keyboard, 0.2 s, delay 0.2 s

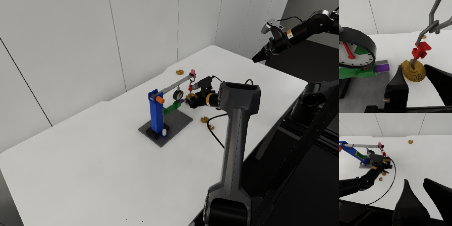R 347 405 738, -56 76 34, 60 9 79, 36. L 109 617 745, -54 49 69, 78 -2 62, 58. Camera 686, 0 69 72, 100 0 0

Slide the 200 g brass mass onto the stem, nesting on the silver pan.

L> a2 f1 w2 x41
